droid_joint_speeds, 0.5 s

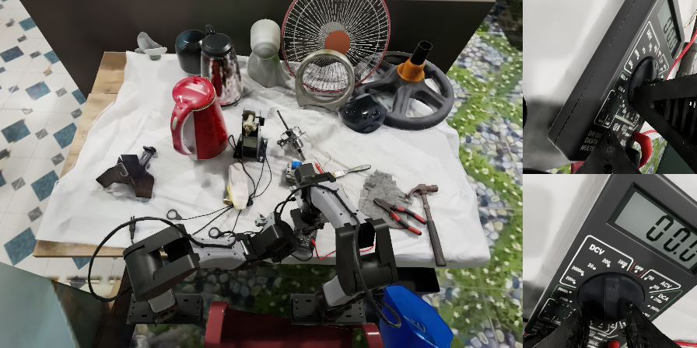R joints 13 91 55 -60 0 -4, 225 -180 40, -11 -3 -99, 28 -96 0, 25. L joints -64 98 41 15 -2 -91, 187 -147 37, 34 -65 -68, 31 -60 74, 0. Camera -101 -21 968, 49 -2 -87, 0 -100 2

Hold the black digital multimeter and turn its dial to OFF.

[0.00, 0.00, 0.00, -0.01, 0.00, 0.00, 0.74, 0.00, 0.00, -0.01, 0.02, 0.00, 0.00, 1.00]
